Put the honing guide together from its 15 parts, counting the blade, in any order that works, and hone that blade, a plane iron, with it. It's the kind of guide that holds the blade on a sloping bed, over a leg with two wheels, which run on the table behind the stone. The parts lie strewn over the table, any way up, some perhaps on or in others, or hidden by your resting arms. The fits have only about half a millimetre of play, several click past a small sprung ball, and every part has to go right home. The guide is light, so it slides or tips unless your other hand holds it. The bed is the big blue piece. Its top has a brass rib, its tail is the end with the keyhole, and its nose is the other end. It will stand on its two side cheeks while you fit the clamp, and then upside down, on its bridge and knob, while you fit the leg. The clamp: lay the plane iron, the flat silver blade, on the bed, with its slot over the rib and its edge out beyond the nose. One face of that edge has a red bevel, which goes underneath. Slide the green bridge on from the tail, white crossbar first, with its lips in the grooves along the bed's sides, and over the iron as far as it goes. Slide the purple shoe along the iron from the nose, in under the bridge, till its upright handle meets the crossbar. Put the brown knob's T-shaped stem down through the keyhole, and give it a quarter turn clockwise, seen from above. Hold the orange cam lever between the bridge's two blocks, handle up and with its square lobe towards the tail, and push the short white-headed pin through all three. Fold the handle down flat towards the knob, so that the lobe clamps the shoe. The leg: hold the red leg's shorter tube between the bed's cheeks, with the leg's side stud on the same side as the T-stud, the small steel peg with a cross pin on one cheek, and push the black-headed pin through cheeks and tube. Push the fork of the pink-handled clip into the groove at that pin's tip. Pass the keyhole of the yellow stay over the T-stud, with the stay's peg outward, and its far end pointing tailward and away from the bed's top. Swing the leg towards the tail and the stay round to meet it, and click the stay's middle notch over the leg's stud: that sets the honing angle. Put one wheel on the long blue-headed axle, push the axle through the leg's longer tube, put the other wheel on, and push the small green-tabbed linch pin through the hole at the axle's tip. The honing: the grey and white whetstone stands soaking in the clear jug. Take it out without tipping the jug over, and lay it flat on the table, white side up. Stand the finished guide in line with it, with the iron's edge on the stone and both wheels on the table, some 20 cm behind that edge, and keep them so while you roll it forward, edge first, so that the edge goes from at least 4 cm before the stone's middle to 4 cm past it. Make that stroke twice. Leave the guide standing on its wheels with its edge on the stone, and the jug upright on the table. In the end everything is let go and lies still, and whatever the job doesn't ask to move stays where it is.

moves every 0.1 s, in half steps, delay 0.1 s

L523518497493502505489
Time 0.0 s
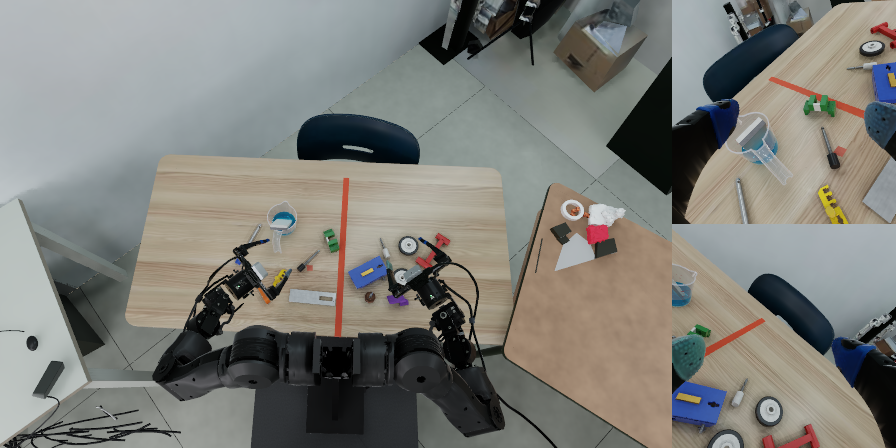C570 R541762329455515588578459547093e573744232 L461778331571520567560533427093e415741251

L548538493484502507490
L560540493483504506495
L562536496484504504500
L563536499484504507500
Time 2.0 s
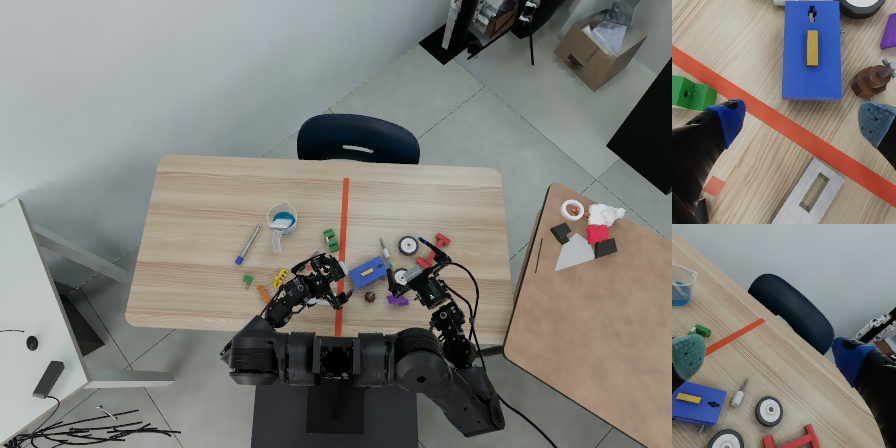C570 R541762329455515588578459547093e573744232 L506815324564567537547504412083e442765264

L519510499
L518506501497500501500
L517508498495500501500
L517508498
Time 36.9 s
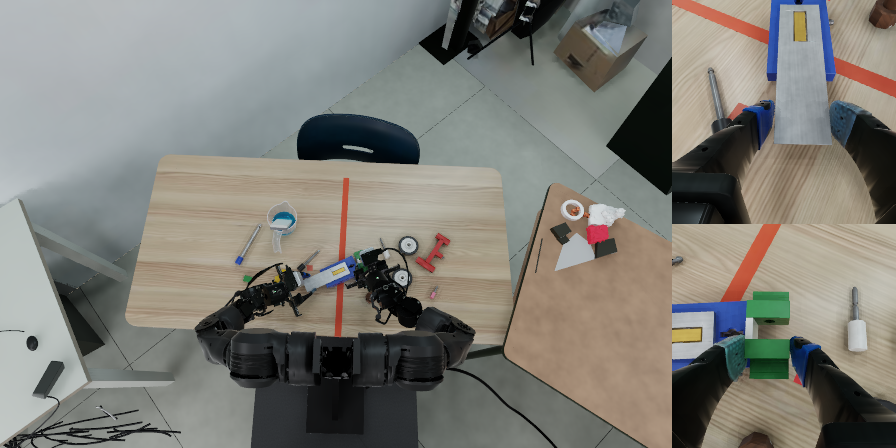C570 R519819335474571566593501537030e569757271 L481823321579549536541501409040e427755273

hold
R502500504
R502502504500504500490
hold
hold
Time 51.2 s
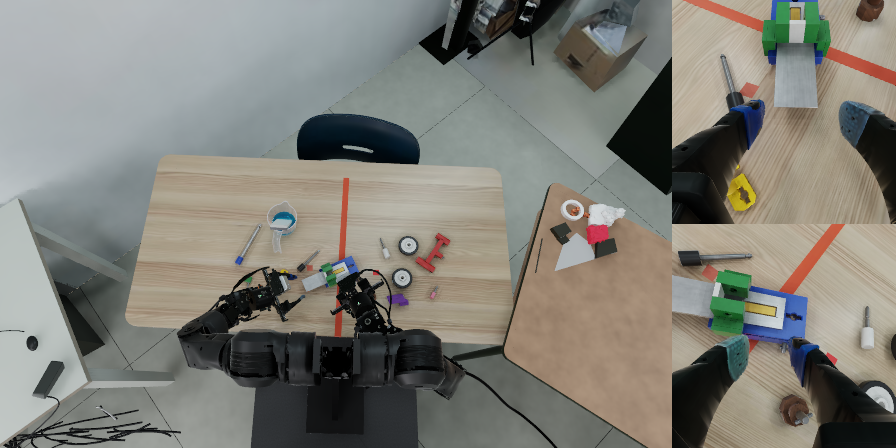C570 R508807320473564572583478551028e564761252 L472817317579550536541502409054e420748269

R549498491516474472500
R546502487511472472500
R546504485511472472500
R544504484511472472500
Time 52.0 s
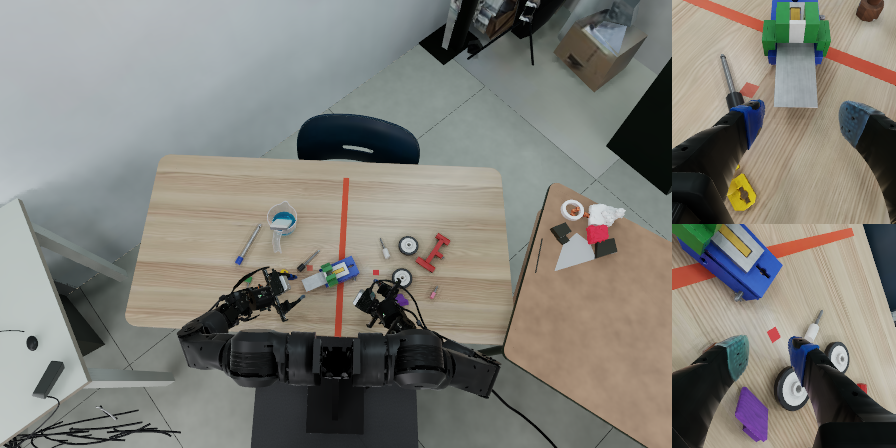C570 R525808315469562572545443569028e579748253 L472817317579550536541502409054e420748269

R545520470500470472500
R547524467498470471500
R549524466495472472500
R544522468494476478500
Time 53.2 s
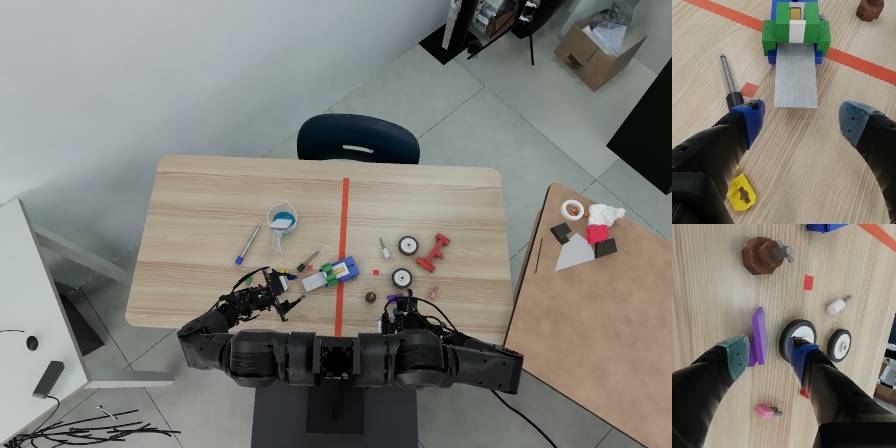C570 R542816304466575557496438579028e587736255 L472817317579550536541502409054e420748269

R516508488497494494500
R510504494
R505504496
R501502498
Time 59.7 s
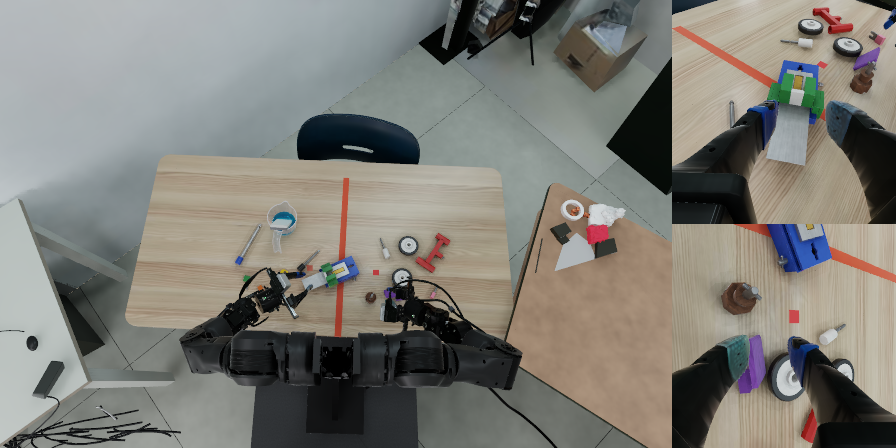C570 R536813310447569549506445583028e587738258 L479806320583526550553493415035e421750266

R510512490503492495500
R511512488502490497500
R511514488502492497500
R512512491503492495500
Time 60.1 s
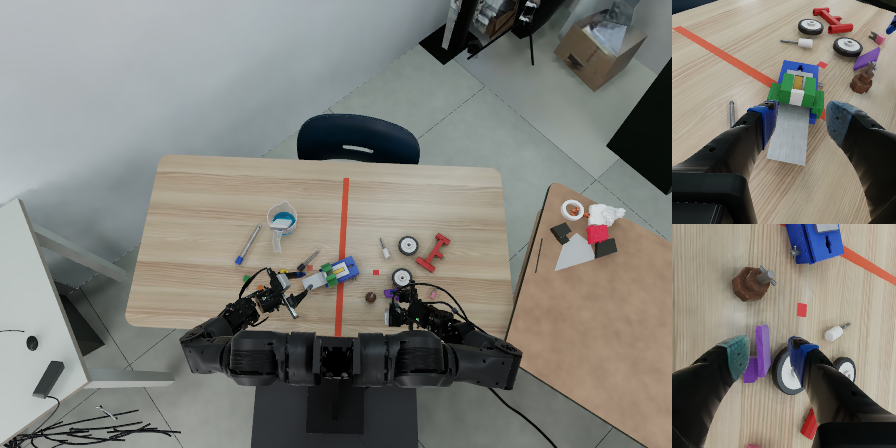C570 R539816308446569548499443582028e587737258 L479806320583526550553493415035e421750266

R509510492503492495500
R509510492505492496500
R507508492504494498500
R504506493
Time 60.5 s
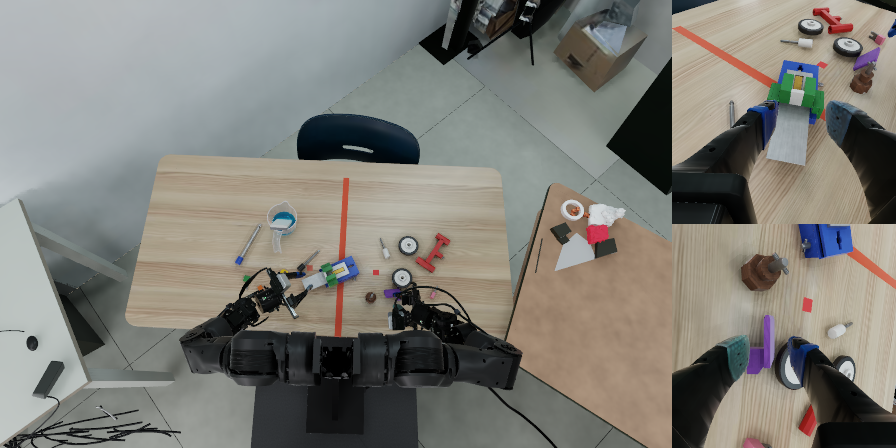C570 R541817307446570547493441580028e587737258 L479806320583526550553493415035e421750266

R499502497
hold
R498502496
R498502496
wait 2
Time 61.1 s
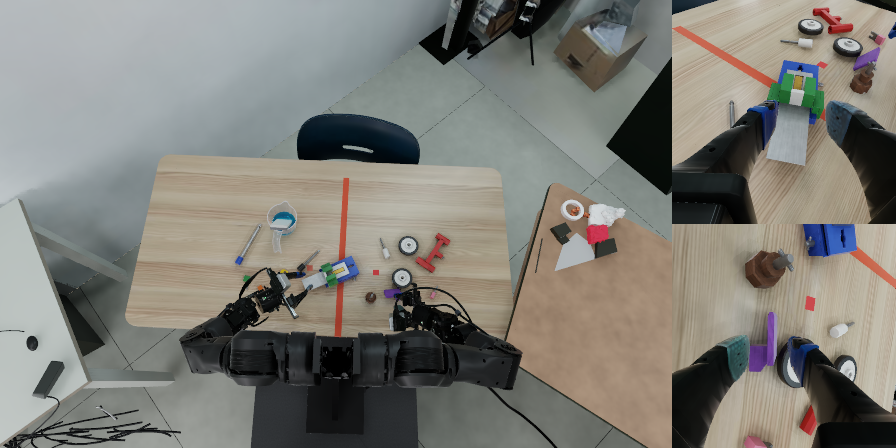C570 R541818306446570547492441580028e587738258 L479806320583526550553493415035e421750266

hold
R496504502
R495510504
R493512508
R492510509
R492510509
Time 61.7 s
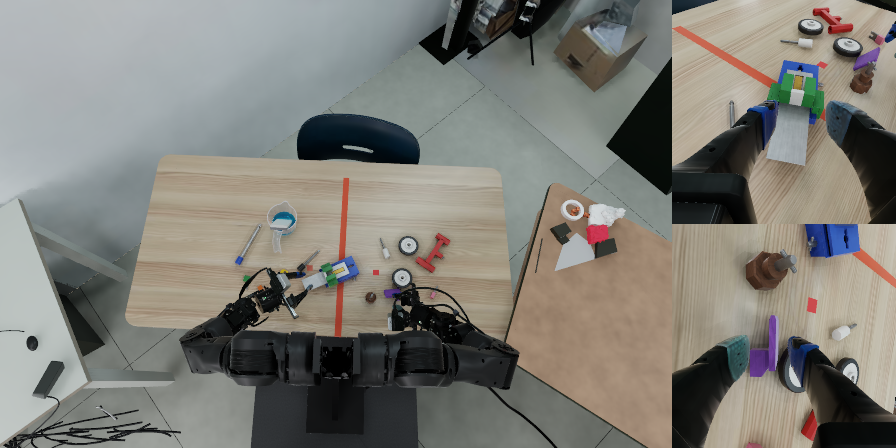C570 R540820307446570547492440580028e586739258 L479806320583526550553493415035e421750266

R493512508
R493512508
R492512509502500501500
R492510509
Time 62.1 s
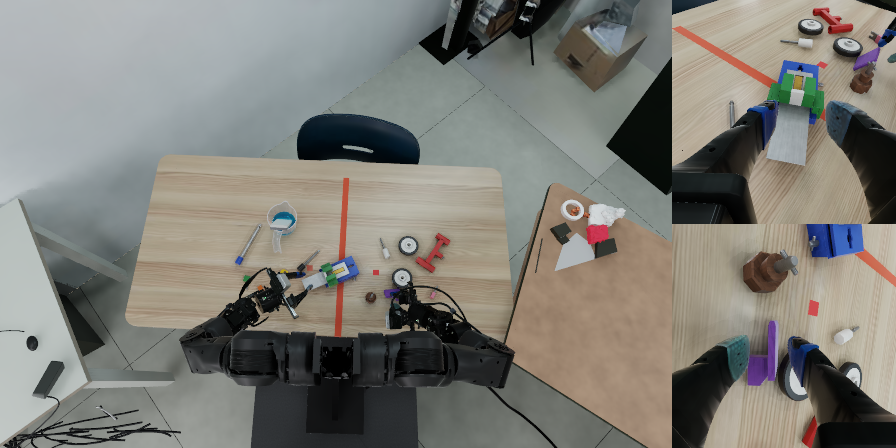C570 R539822308446569547492440580028e584742258 L479806320583526550553493415035e421750266

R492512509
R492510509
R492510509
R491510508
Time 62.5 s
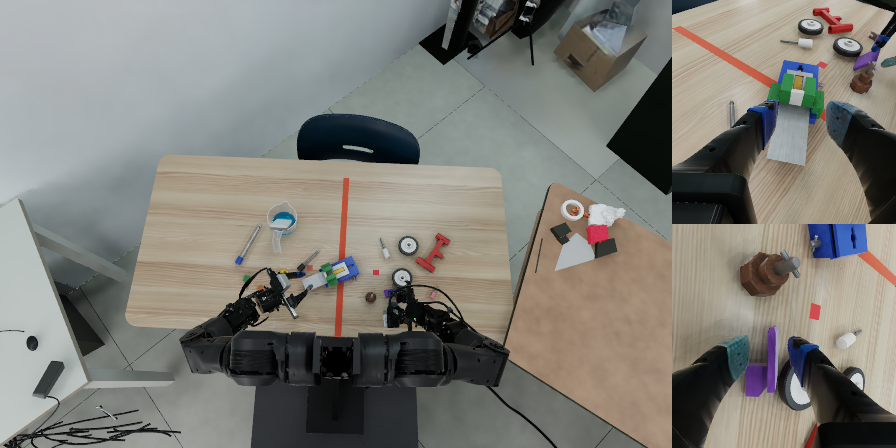C570 R538824310445569548493439579028e582745259 L479806320583526550553493415035e421750266

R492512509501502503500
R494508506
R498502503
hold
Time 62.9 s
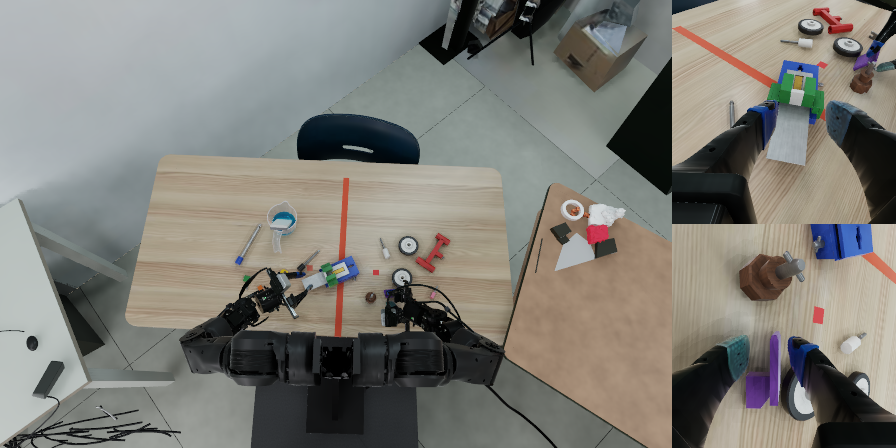C570 R537826311445569548494440579028e581747260 L479806320583526550553493415035e421750266

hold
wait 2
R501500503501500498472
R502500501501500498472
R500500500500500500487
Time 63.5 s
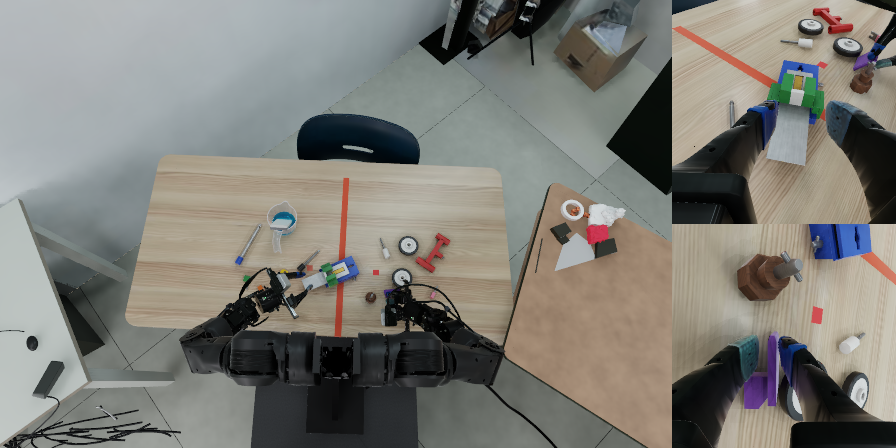C570 R537826311445568548494439579010e581747260 L479806320583526550553493415035e421750266

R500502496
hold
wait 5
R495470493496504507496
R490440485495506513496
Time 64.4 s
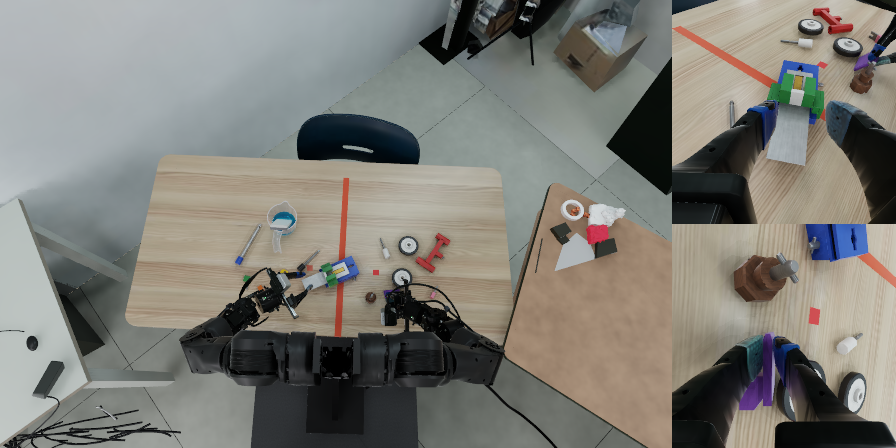C570 R536825311445568548495439579005e581746260 L479806320583526550553493415035e421750266

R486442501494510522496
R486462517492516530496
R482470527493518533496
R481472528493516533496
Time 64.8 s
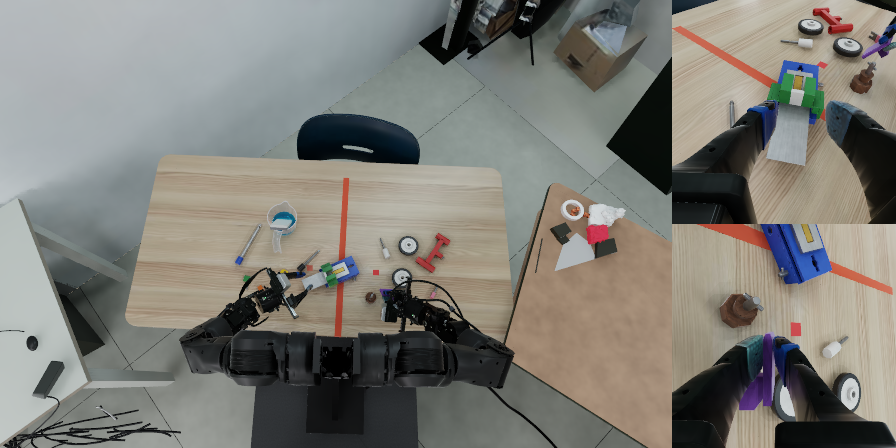C570 R533815312438561549512445583005e584742258 L479806320583526550553493415035e421750266

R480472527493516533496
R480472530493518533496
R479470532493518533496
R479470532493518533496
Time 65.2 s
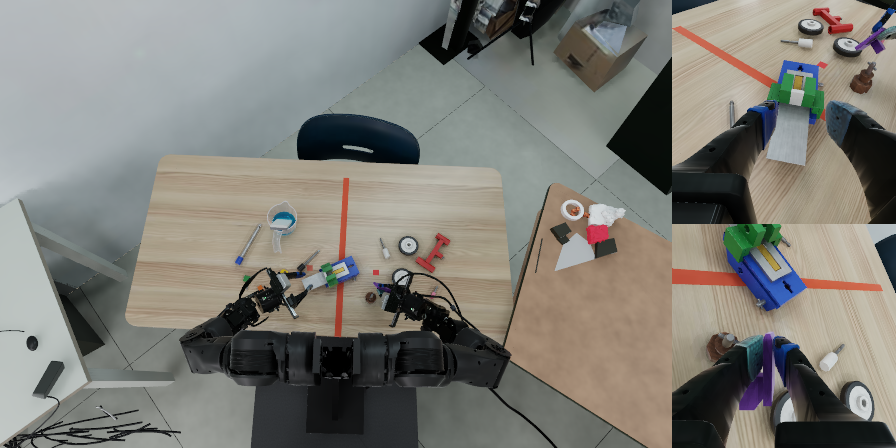C570 R528810316431549553534457584005e582745258 L479806320583526550553493415035e421750266

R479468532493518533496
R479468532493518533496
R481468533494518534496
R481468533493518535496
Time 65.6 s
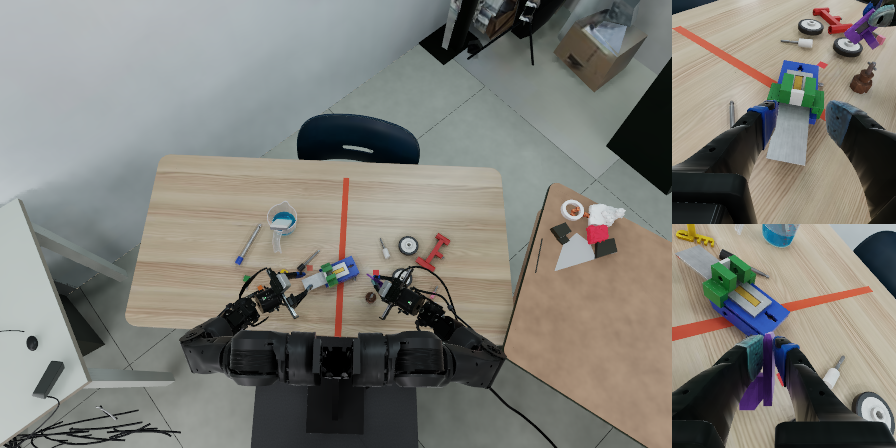C570 R524804321428536559552472581005e580747258 L479806320583526550553493415035e421750266

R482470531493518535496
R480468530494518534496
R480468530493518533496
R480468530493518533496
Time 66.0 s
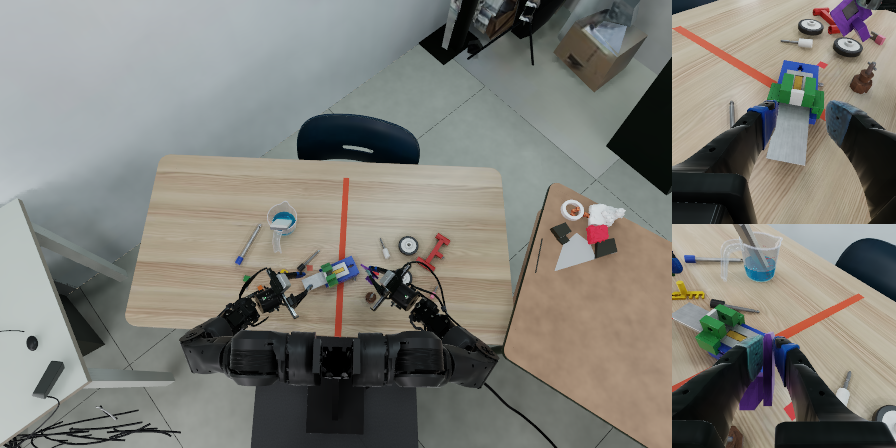C570 R520799327429523567567491574005e577751258 L479806320583526550553493415035e421750266

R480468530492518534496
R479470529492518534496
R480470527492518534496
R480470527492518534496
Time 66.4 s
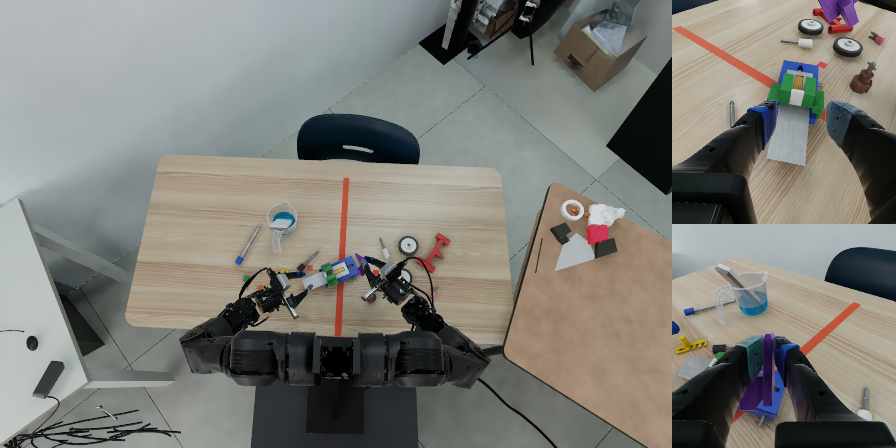C570 R516793333434511574575513565005e573755258 L479806320583526550553493415035e421750266

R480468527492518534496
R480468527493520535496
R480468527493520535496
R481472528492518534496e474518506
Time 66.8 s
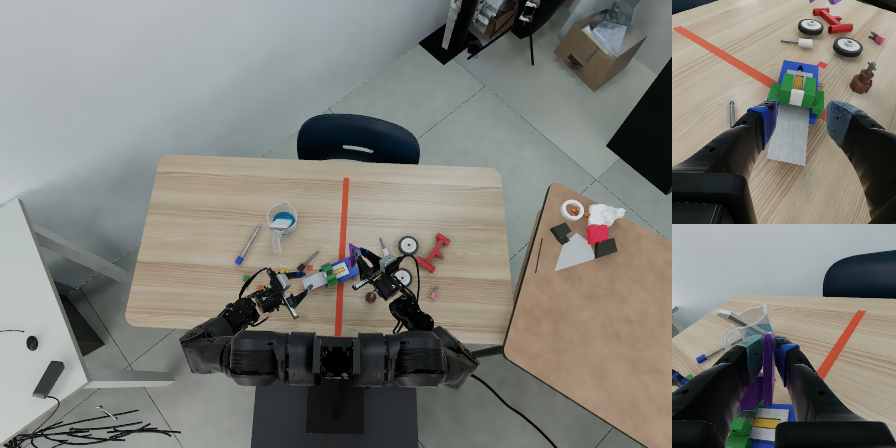C570 R512787338442501582576535554005e568759258 L479806320583526550553493415035e421750266

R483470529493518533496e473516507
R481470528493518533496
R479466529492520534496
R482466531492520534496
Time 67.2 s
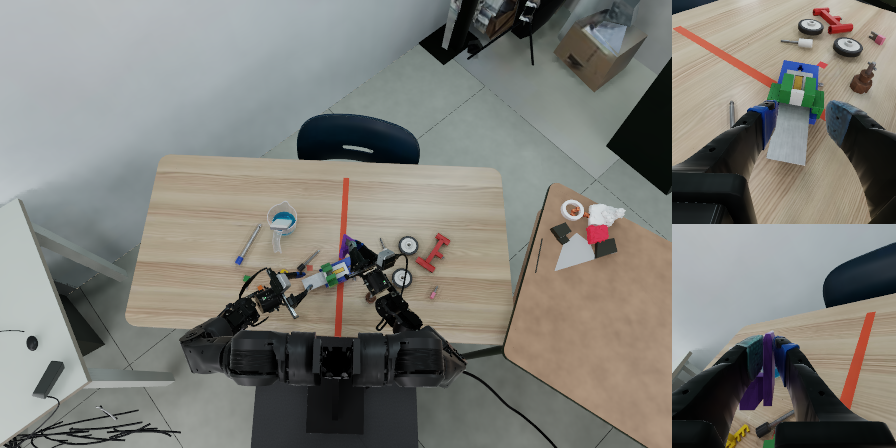C570 R509782342454495588572556541005e562762258 L479806320583526550553493415035e421750266

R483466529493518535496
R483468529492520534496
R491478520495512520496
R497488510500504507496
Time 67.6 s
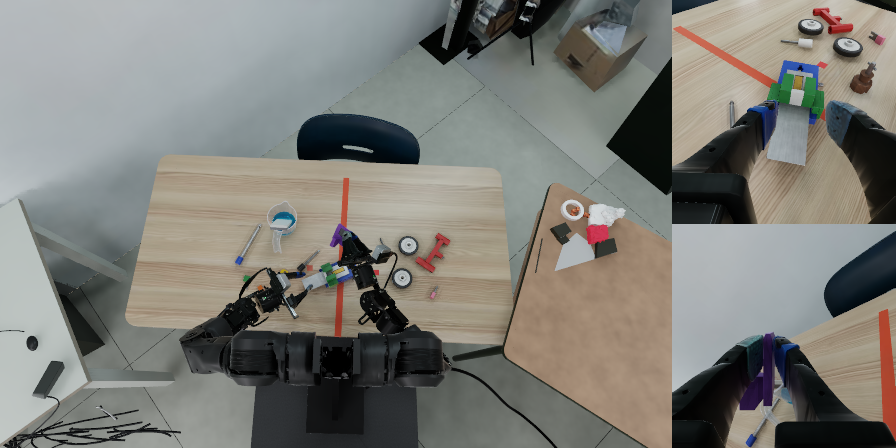C570 R505777347466491594561574529005e554765258 L479806320583526550553493415035e421750266

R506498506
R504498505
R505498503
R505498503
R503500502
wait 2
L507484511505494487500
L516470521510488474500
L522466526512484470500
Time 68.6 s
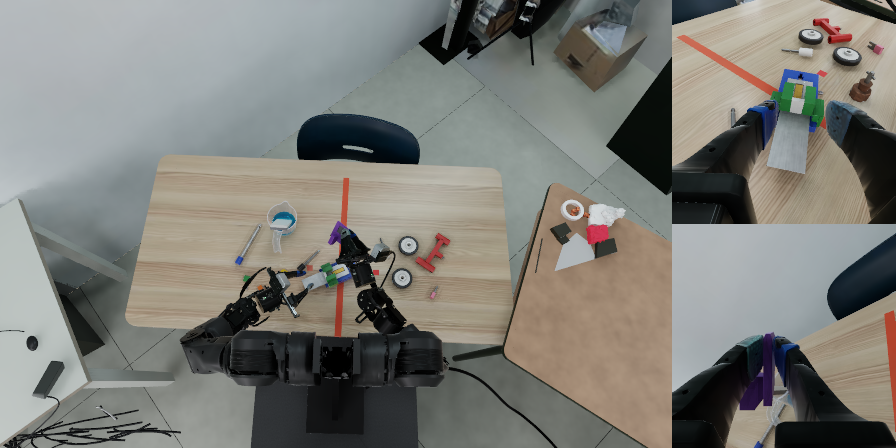C570 R505776348467491594560575529005e553766259 L480804321583519552555492417035e422751266

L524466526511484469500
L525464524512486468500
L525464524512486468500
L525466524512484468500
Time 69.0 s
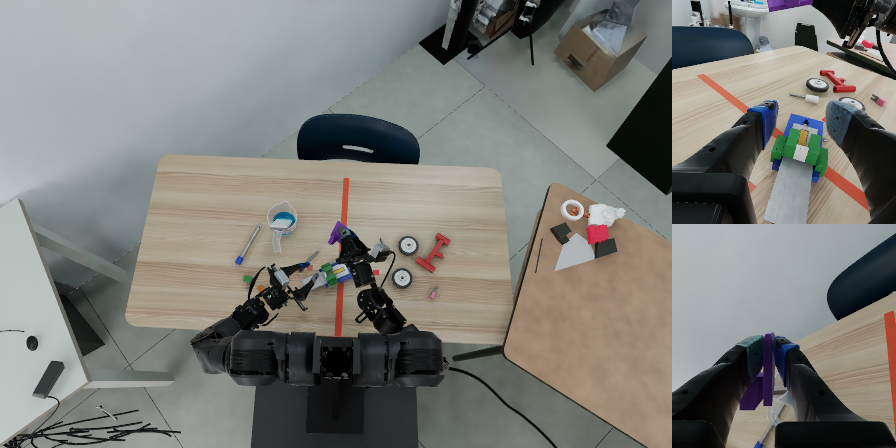C570 R505776348467491594560575529005e553766259 L483796326579497562561487422035e427756266

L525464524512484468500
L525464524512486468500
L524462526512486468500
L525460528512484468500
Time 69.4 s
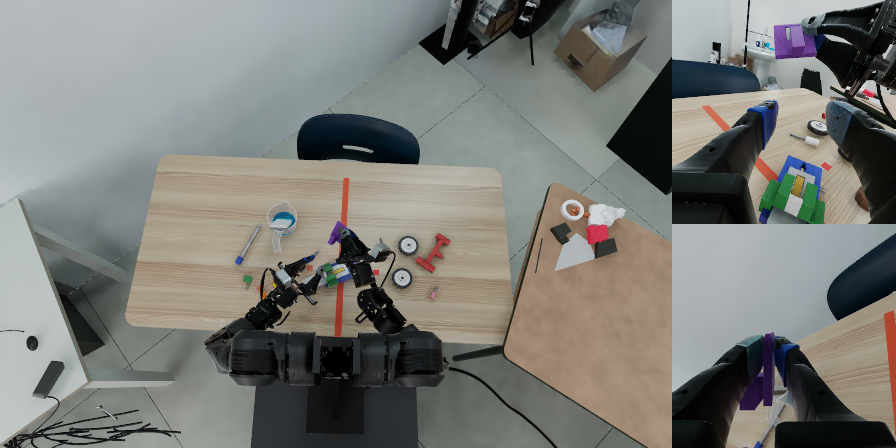C570 R505776348467491594560575529005e553766259 L487790330569475569565479427035e434760267

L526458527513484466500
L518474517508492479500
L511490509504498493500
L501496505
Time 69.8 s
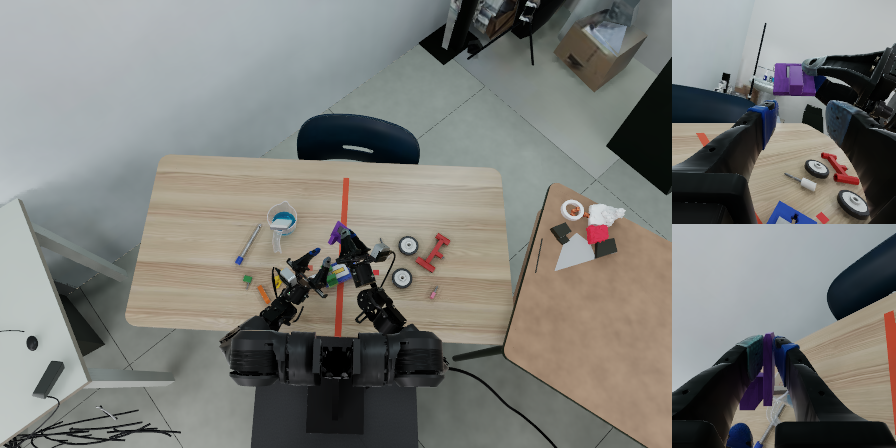C570 R505776348467491594560575529005e553766259 L490784334557460572567472431035e441764268

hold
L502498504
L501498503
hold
